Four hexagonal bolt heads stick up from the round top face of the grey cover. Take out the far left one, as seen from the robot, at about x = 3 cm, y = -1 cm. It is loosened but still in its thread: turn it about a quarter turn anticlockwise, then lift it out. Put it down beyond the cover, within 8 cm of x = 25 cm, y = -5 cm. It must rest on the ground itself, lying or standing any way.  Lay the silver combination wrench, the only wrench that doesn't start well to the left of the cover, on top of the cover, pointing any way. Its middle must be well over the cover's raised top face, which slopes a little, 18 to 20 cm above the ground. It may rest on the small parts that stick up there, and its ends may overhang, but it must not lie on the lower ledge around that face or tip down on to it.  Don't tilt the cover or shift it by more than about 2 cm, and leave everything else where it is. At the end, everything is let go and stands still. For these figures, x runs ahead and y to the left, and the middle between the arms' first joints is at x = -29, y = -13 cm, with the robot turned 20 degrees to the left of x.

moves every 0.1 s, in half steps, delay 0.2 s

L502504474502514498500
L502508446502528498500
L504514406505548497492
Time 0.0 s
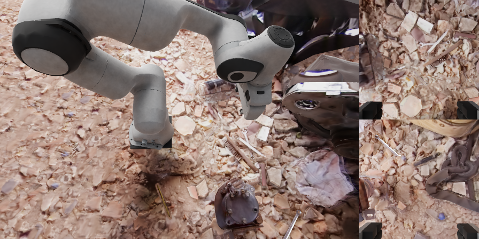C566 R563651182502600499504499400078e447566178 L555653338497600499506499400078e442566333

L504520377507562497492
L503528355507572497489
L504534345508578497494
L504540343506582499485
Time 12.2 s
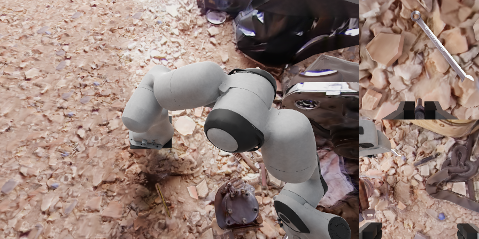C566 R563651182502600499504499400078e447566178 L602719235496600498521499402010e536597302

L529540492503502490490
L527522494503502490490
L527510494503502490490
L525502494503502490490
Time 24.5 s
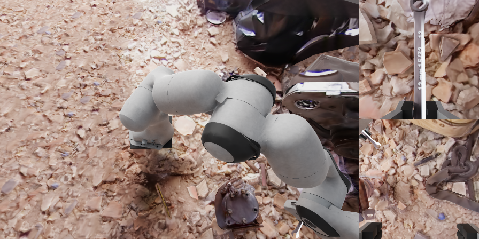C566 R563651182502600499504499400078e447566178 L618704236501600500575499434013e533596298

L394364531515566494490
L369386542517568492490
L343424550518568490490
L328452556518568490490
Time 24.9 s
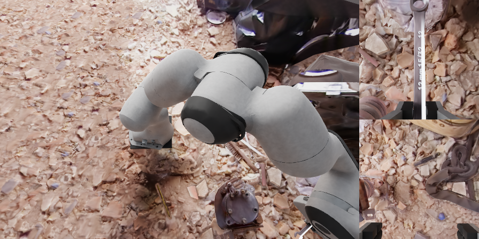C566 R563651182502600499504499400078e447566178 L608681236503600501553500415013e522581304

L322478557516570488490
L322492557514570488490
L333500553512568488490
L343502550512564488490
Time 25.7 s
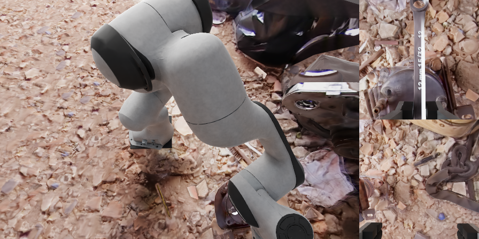C566 R563651182502600499504499400078e447566178 L559676247510599508493508401013e490562319

L501554510501502494490
L512546500
L519532493
L523520491
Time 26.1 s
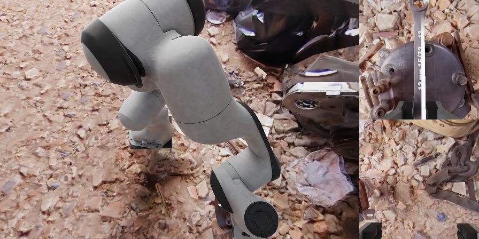C566 R563651182502600499504499400078e447566178 L551683251512599508488509401013e487561320

L523514491
L523508491
L524508489
L524508489
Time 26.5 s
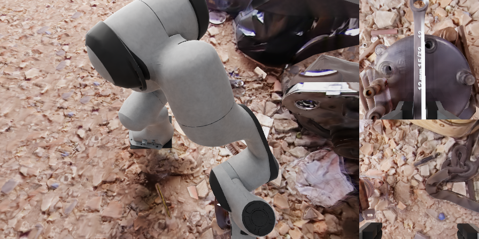C566 R563651182502600499504499400078e447566178 L551686251512599508488509401013e488561319

L522508489
L518506490
L512504490
L507502493
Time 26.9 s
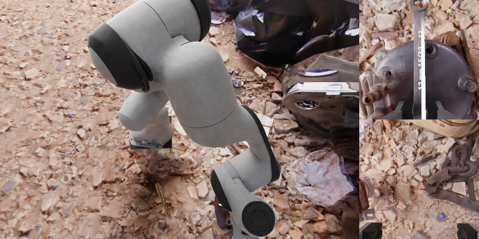C566 R563651182502600499504499400078e447566178 L553686251514599508489510401013e489562318

hold
hold
L495500503
L495500503
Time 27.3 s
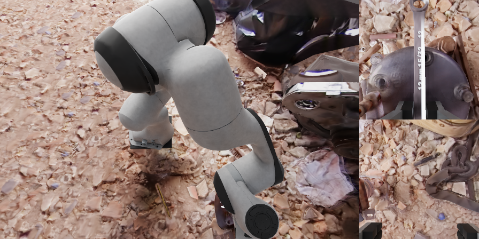C566 R563651182502600499504499400078e447566178 L554687250514599508489509401013e491562317

L495500503
L495500503
L495500503
L495500503
L495500503
L495500503
L495500503500500500514
L495500503500500500513
L495500503500500500513
L498498502
hold
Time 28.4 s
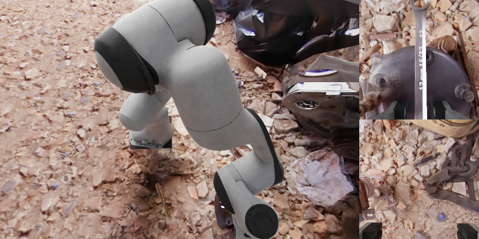C566 R563651182502600499504499400078e447566178 L554687250514599508489510401026e491562317

hold
hold
L496478501
L492460499
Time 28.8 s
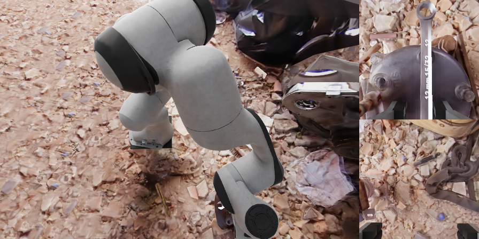C566 R563651182502600499504499400078e447566178 L554687250514599508489510401027e491562317

L490426503
L487396504498500502500
L494374529493502509500
L502362553488506516500
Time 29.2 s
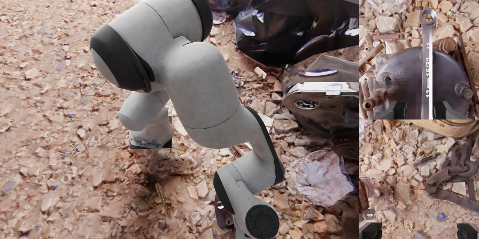C566 R563651182502600499504499400078e447566178 L554684251514599509491511401027e488561319

L512374572485506520500
L516392583483506520500
L514420573483506518500
L508442560486506516500
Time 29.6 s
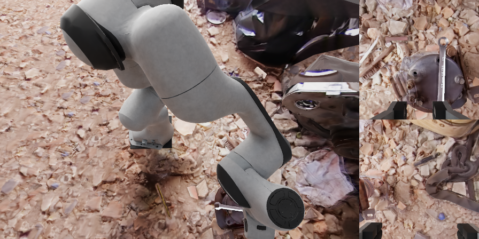C566 R563651182502600499504499400078e447566178 L555666258508599507491508401027e477559328

L499466534488506510500
L494480513491506509500
L492490499491506507500
L493492495491506505500
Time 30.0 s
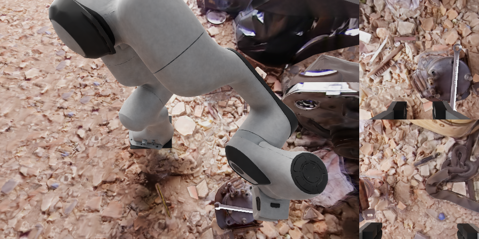C566 R563651182502600499504499400078e447566178 L558658268502600503490504401027e470559334

L493492495491506505500
L495492495491506505500
L496492497493506503500
L498492500
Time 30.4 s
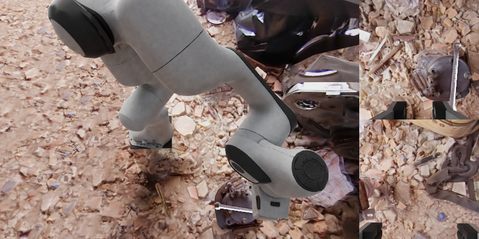C566 R563651182502600499504499400078e447566178 L557658268501600502490502401027e470559335

L500494502
L500496502
hold
hold
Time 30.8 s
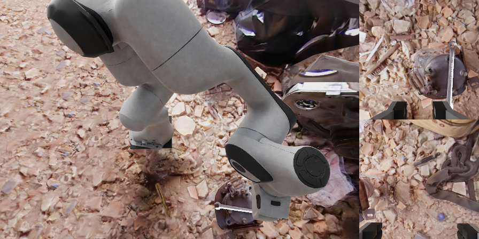C566 R563651182502600499504499400078e447566178 L557657267500600500487500401027e469559335

hold
hold
hold
hold
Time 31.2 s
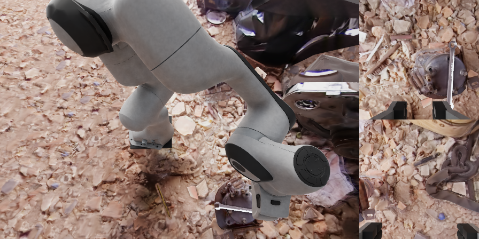C566 R563651182502600499504499400078e447566178 L557656267500600500487500401027e469559335

hold
hold
hold
hold
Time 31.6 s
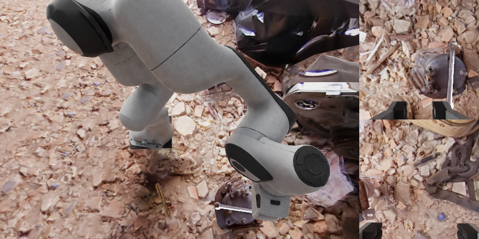C566 R563651182502600499504499400078e447566178 L557656267500600500487500401027e469559335

hold
hold
hold
hold
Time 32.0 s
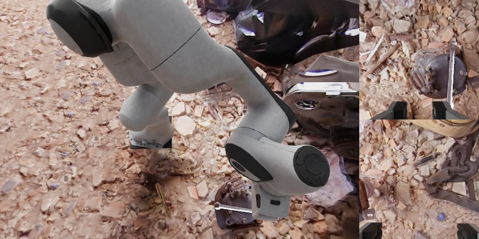C566 R563651182502600499504499400078e447566178 L557656267500600500487500401027e469559335

done
